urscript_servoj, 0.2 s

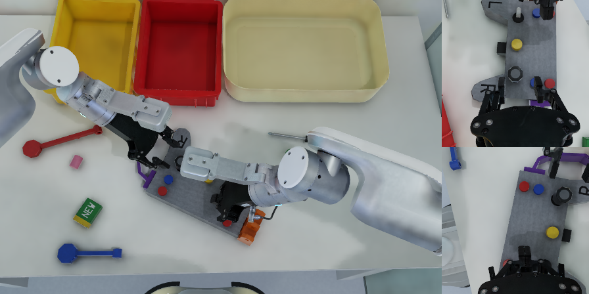R joints 77 45 -90 -110 58 51 21, 363 -13 82, 9 50 -86, 99 -17 0, 0. L joints -84 35 99 -65 -44 -5 -74, 448 86 97, -24 -65 -72, -94 34 1, 39. Camera 162 5 857, 37 -3 -93, 2 -100 3
servoj([1.3388, 0.7776, -1.5657, -1.9261, 1.0038, 0.8933, 0.3746]) # right
rq_move(255) # right
servoj([-1.4733, 0.6080, 1.7249, -1.1339, -0.7763, -0.0835, -1.2905]) # left
rq_move(114) # left

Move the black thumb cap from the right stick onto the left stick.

servoj([1.3481, 0.7626, -1.5698, -1.9139, 0.9999, 0.8933, 0.3945]) # right
servoj([-1.4459, 0.5266, 1.7255, -0.9871, -0.7721, -0.1983, -1.3604]) # left
rq_move(108) # left
